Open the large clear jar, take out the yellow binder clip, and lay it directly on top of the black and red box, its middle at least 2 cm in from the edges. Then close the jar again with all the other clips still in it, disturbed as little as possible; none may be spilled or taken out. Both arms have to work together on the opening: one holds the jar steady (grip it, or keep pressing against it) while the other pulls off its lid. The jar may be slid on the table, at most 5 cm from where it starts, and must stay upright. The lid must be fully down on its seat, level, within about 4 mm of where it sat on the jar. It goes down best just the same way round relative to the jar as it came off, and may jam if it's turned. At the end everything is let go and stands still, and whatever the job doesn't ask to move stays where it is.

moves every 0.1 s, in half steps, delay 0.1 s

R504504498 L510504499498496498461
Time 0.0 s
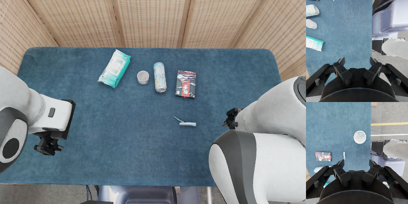C568 R556638273500600499493499400085e550552156 L432640279501600497491497400085e424552164

R508508498500500504500 L522510497494494496461
R518518495502500508500 L548522495488486491465
R528530494501500512500 L575534492483478487474
R524528493501500510500 L567532492483482489485
R527536492501500512500 L573538492481480489495
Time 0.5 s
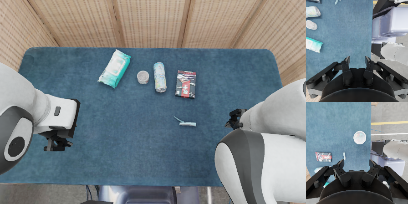C568 R559640273497600500492499400085e550552156 L438642278505600494497494400048e423551165

R524538493501498512500 L578538494479476487500
R526542494501498514500 L584538497479474485500
R528544494501498516500 L592542497477472483500
R530546494501500518500 L596544500477470483500
R528546494501500518500 L594544501477472485500
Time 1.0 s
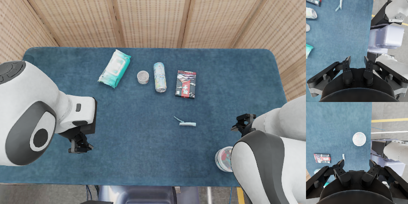C568 R565644271491600500492500400085e551552156 L452648275516597484510482402046e424548173

R528546496501500516500 L594546503477472485500
R528546496503498516500 L596546503477470485500
R526546495503498516500 L594546503479470485500
R526546495503498518500 L594548503479470485500
R528548496501500518500 L596548502477470485500
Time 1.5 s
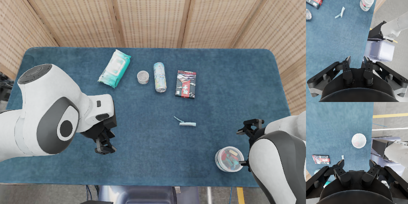C568 R571651270483598501491500400085e553551158 L468655274530592475523467408046e425546184

R528546496501500516500 L592546501479472485500
R530546496501500516500 L594548501477472485500
R530546496501500516500 L596548502477470485500
R528546496501500516500 L594548503479472485500
R530546496501500516500 L594550503479472485500
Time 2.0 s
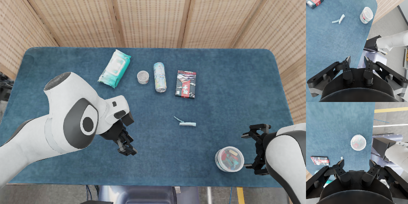C568 R577657268474597502491500400085e556549162 L484662272544584469534453419046e427544195

R532546498501500516500 L596550502477470487500
R532544498501498514500 L594548501477472487500
R534544500501498514500 L594550501477472487500
R536544500501500514500 L596550503479470487500
R536542502501500514500 L594550503479470487500
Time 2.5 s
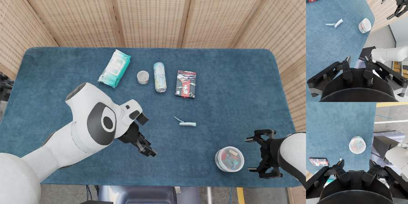C568 R582663266466594504490500400085e558548168 L501669271558574467541439432046e432545206

R538542502501500514500 L594552503479472487500
R538544502501498514500 L594554501479472485500
R536542504501498514500 L592554503479474485500
R536544504499498514500 L592556503481474485500
R538544504499498514500 L594556503481474485500
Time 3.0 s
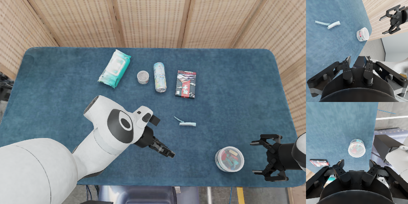C568 R589669264458590506489501401085e562546176 L517675269571563469544426450046e438547217

R536544504499498514500 L592556505481474487500
R536544502497498514500 L594556503481474487500
R536544500497496516500 L594558503481472485500
R534542500497496516500 L592556503483474485500
R532540500497496516500 L592560503483474485500
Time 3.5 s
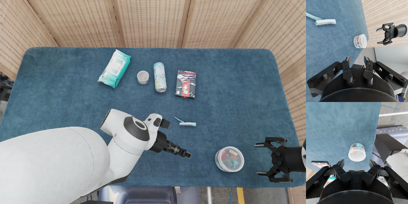C568 R595675263451587508488502401085e565545188 L533682268582551474543416468046e446553229

R530538500497496514500 L592558503483474487500
R526534499495496512500 L588556503483474487500
R518526501495496510500 L568546504486482491500
R512520503498496508500 L558542505488484491500
R508516502498496506500 L552534507490486491500
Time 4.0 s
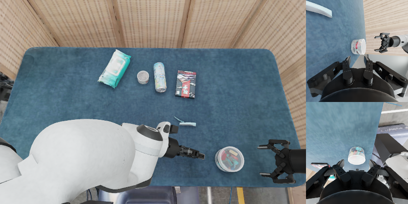C568 R600680262446584507488501401085e566546200 L548689267589542482539409484046e453560238

R506512502500498506500 L548530507492486492500
R504510502500498506500 L544526503492488492500
R504510502500498506500 L540524500494490494500
R502508500500498506500 L532520502496492494500
R500508500500498506500 L530518502496492494500
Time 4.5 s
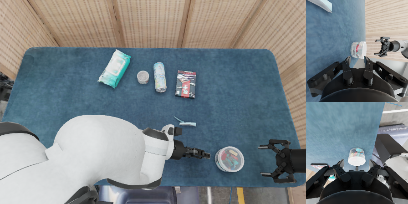C568 R602681263445583507488501401085e567547204 L554693267591538486537408492046e457564242

R500506500500498506500 L528516502496492494500
R500506500 L528516502496492494500
R500506502 L528514500496492494500
R500506502 L522512499498494494500
R498504502 L516510501498496494500
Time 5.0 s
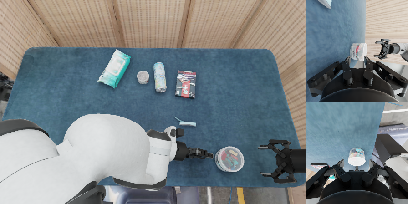C568 R602682263445583507488501401085e567547205 L558695267592536489536407495046e459566244

R498504500 L512508501
R498504500 L510508503
R498504500 L508508502
R498504500 L508506502
R498504500 L508506502
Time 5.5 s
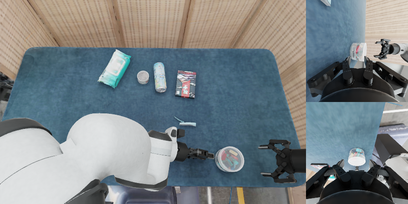C568 R602682263444583507488501401085e567547205 L558695267593535489535407496046e459567245

R500506500 L508506502
R500506500 L508506502
R500504502 L508506502
L506506502
L504506502
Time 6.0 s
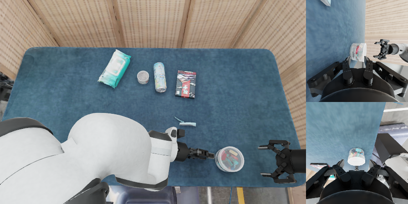C568 R602682262443582506489500401085e567548207 L559695267593535489534406496046e460568245

hold
hold
hold
L500496500
L500496500
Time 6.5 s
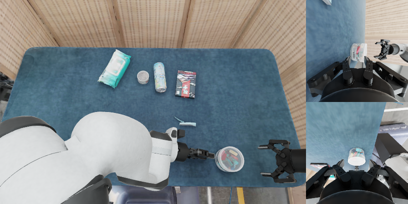C568 R602682263443582507489500401085e567548207 L560696267593534490534406496046e460569246

hold
hold
L498498502
L496498502
hold
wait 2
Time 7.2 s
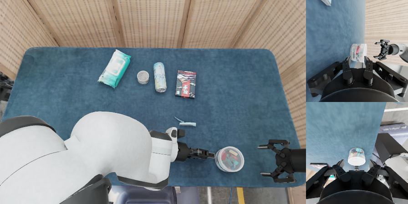C568 R602682263443582506489500401085e567548208 L560696267594534490534406496046e460569246

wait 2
R498512500 L500498498
R496524500 L502498498
R492552498498502500500 L508496498
R488578497 L512496499
R490572495 L512496501
R486586493496502496500 L514496503
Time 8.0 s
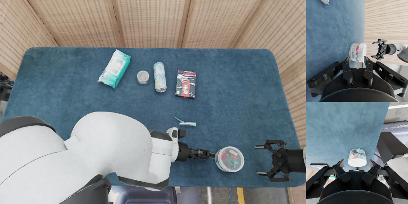C568 R600687263441580508488501401085e567549213 L560695267594533490533406496046e460569246

R484592495496502494500 L518498503
R486588495498502494500 L518498503
R480582493 L522500501
R478572491498502496500 L524502501
R478556491 L522506501
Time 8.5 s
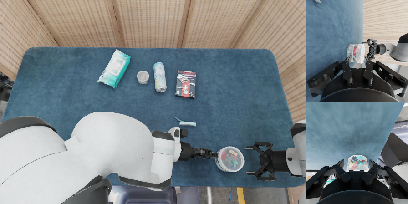C568 R597701264442581508487500401085e567555227 L563694267594532490531405496046e460569246

R476540493 L524508499500500506500
R474526495 L524510499500500508500
R474516497 L524512499498500508500
R480510497 L520512499498500506500
R480506495 L520512499498498506500
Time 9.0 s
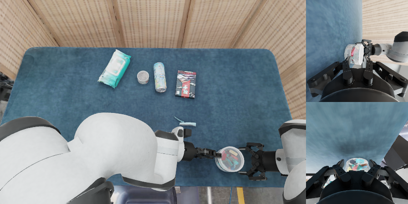C568 R592707264442581507486499401085e567557232 L566693267594532490531405495046e461569246

R480502495 L518512499498498506500
R476500497 L520512499498498508500
R478500497 L518512499498500508500
R478498497 L516512499498500506500
R478496499 L516512499498500506500
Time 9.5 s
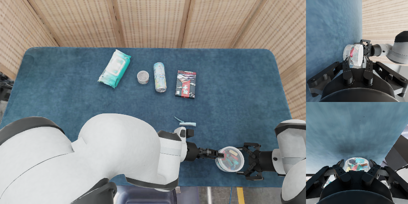C568 R590708264442581507487499401085e566558232 L568693267594532490531405495046e462570246

R482494497 L512512499498498506500
R486492497 L510512499498498506500
R488492497502504496500 L508510498498500506460
R490492497502504496500 L506510498498500508460
R490492497 L506510500498500508460
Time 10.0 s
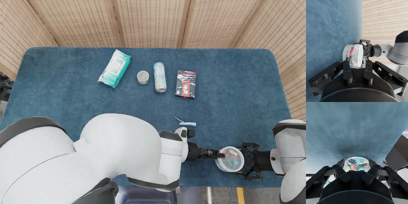C568 R589708264442581507487499401085e566557232 L569693267594532490531405495038e463570246

R490492497 L506510500498500506467
R490492497 L508508498498500506477
R486492497 L508506498498500506487
R480492497 L506514496498500506494
R478494497 L506516494496500506500
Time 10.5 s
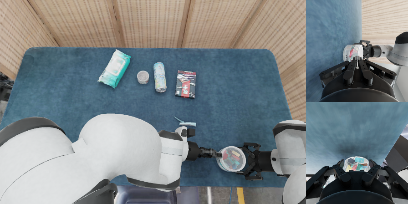C568 R590708264444583508486500401085e566557231 L569692268594532490531405495003e462570246

R480494497 L506516494498500506500
R480494497 L506516494498500506500
R480494497 L506516494498500506497
R480494497 L506516494498500506497
R480494497 L506516494498500506497
R480494497 L506516494498500506497
R480494497500500504486 L506516494498500506497
R480494497500500504486 L506516494498500506497
R480494497500500504488 L506516494498500506497
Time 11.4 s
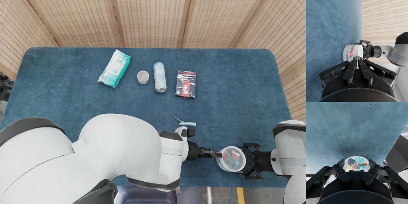C568 R590708264445583508485500401083e566556230 L569692268594532490531405495003e462570246

R478494497500500504488 L506516494498500506497
R478494497500500504488 L506516494498500506497
R478494497 L506516494498500506497
R478494497 L506516494498500506497
R478494497 L506516494498500506497
R478494497 L506516494498500506497
R478494497 L506516494498500506497
R478494497 L506516494498500506497
R478494497 L506516494498500506497
R478494497 L506516494498500506497
R478494497 L506516494498500506497
R478494497 L506516494498500506497
R478494497 L506516494498500506497
R478494497 L506516494498500506497
R490498497500500502490 L500510498498500504540
R500500500500500500490 L494504502500500500540
R502500500500502500490 L494504502500502500540
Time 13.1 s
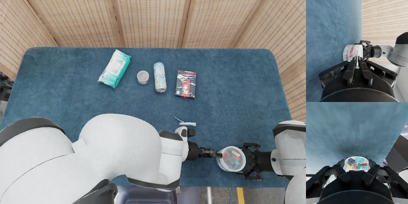C568 R590708264445583509485501401083e566556230 L569692268594532490531405495011e462570246

R506500502500506500490 L496504504500502500531
R512500503500512500490 L498504508500506502521
R514500505500518500490 L499506510500510504512
R516500507500522498490 L503506514498516504500
R518500507500526498490 L505508518498518506500
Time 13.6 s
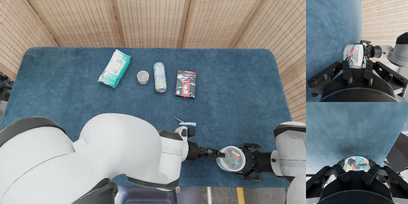C568 R590708265445583511481501402083e566556229 L569693268594532489532405494046e463570246

R520500509498526498490 L509510523498520506500
R520500509498528498490 L511512525498522506500
R520500509498526498490 L513512525498524504500
R520500507498524498490 L513512523498522504500
R518500505498520496490 L511510521496518502500
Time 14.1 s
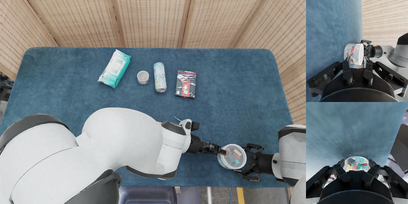C568 R591708266447582519467501406083e567556228 L571693271591534478532406490046e463573248

R518500505498516496490 L511508517496518502500
R518500503498512496490 L509506515496520502500
R516500503498510498490 L507506512496518502500
R516500503498508498490 L507504512498514502500
R516500505498506498490 L505504510498512502500
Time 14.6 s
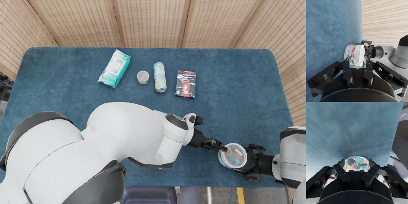C568 R592708266448582523461500408083e567555228 L573694274589534469532406488046e464576251

R514500503 L504504504498510502500
R514500503 L502502502498510502500
R514500503 L498502500496508502500
R514500503 L498502500496506502500
R514500503 L496502500498506504500
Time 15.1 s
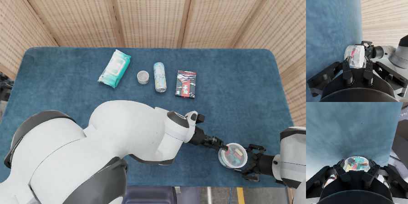C568 R592708266448583523460500408083e567555228 L574694275588533467531406487046e465578252

R512500505 L496502500498506504500
R510500505 L496502500498506504500
R508500504 L496500500498506504500
R506500504 L496502500498506502500
R506500504 L496502500498504502500
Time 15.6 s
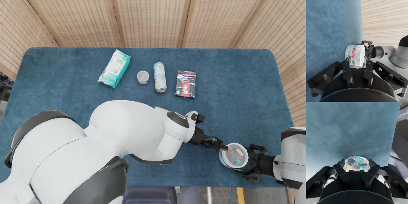C568 R593708266449583523459500409083e567555227 L574694275588534467531406487046e465578252

R506500504 L496502500498504502500
R504500502 L498500500498504502500
hold
hold
hold
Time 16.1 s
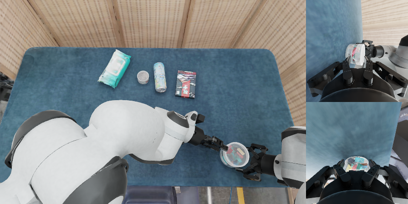C568 R594708267450583524458501409083e567555227 L574694275588533467531406487046e465578252

hold
L496500500498504504500
hold
hold
hold
hold
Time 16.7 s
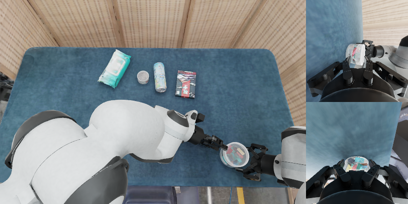C568 R594708267450583524458501409083e567555227 L573695275587534465532406487046e465578252

hold
hold
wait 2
R496500500 L506498498
R494500500 L512498497
R494500500 L518498495
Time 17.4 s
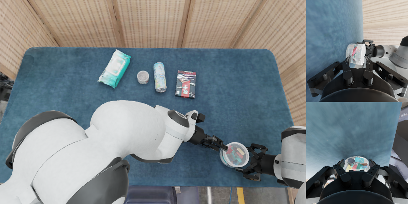C568 R594708267450583523458501409083e567555227 L574695275587534465532406487046e466578252

R494500500 L520500495
R494500500 L522502497
R494500500 L520506499
R494500500 L520508501
L522510501
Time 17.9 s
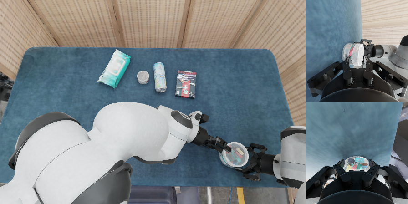C568 R593708267450583523459500409083e567555227 L577693273587534463531406487046e467578251

L520512503
L518512503
L518510503502498500460
L518510503502498500460
L520508501502498500460
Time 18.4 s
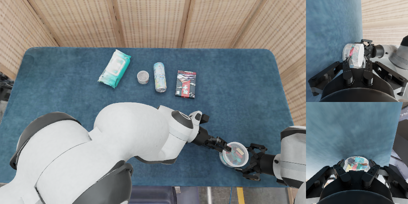C568 R593708267450583523458500409083e567555227 L577694273587534464532406487037e467579251

R496500500 L522500499502498498467
R492500502 L526498497502498498476
R492500502 L526498497500498498476
R492500502 L526498497500498498476
R492500502 L526498497
R492500502 L526498497
R492500502 L526498497
R492500502 L526498497
R492500502 L526498497
R492500502 L526498497
R492500502 L526498497
R492500502 L526498497
R492500502 L526498497
R492500502 L526498497
R492500502 L526498497
R492500502 L526498497
R492500502 L526498497
R492500502 L526498497
R496510502 L510498499
R500518502 L494498500
R500522502 L490494497
R500526502 L486492497
R500526502 L486480497
R500526502 L488468497
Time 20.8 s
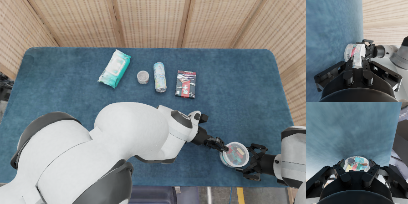C568 R594708267450583523458500409082e567555228 L576695274586535464532406487023e467579251

R502526500 L488456497
R504526500 L490448495
R508526498 L494446496
R512526497 L496442494
R514526497 L498440494
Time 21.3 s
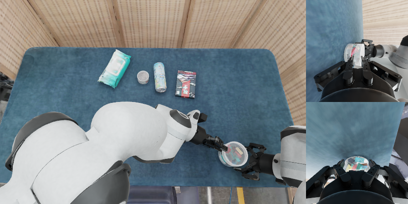C568 R592708267448582523458500409082e567555228 L575693274586536464533407487023e466577251

R516524495 L498438494
R516524495500500494490 L498440494
R518520493500500492490 L500438494
R520518493498500492490 L500436492
R521518491498500492490 L500440492
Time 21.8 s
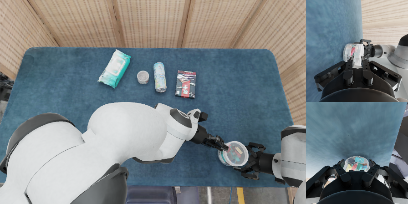C568 R591707268447581524459500409082e567555228 L574691275586536464534407487022e465576250

R521520491498500492490 L498444492
R523520489498500492490 L498448492
R523520489499500490490 L498452492
R525522489499500490490 L498452492
R525522489499500490490 L498452492
R525522489499500490490 L498452492
R525522489499500490490 L498452492
R523522489498502492490 L498460494498500492490
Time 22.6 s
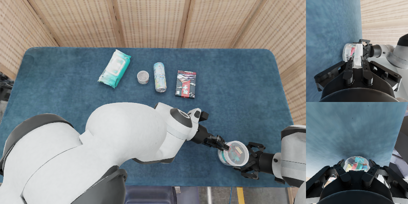C568 R591707268446581524459500409082e567555227 L575689275586536464534407487022e465575249

R523522489498502492490 L496470496499500490490
R523524489498502494490 L498486498495500484490
R525524489500502494490 L500498500495500480490
R527524492 L502502502495502480490
R528526494500502496490 L504510504495500478490
